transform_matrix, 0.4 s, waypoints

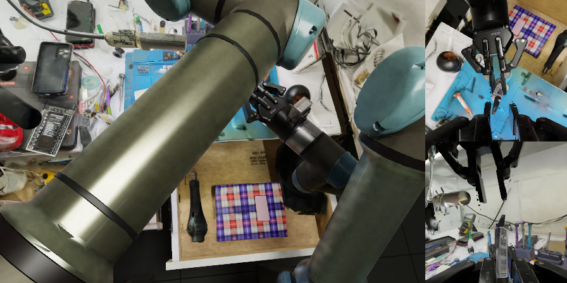R 540 -103 165, 79 61 -6, 60 -79 -11, 17. L 563 -80 248, -9 -17 -98, -50 86 -10, 26. Camera 193 42 776, 32 -9 -94, -9 -99 6
right matrix: 0.111 0.600 0.793 0.540 -0.053 -0.793 0.607 -0.103 0.992 -0.109 -0.056 0.165; gripper: 0.017
left matrix: -0.861 -0.500 -0.094 0.563 -0.481 0.860 -0.170 -0.080 0.165 -0.101 -0.981 0.248; gripper: 0.026

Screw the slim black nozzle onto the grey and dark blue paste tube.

right gripper: 0.000
left matrix: -0.792 -0.559 -0.246 0.564 -0.564 0.824 -0.057 -0.088 0.234 0.094 -0.968 0.242
